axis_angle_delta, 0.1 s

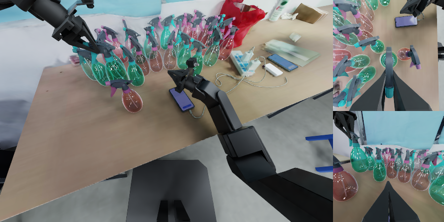R 602 8 135, 60 80 3, 80 -60 0, 0. L 580 263 254, 15 -40 -91, -95 -32 -2, 12. Base. Camera 219 26 450, 50 0 -86, -1 -100 0

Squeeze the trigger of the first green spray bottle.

right position: 0.0 0.0 0.0; rotation: -0.95 0.07 -0.30 0.1
left position: 0.2 0.8 -2.6; rotation: -0.19 0.84 -0.50 1.0; gripper: 0.0
base: 0.0 0.0 0.0
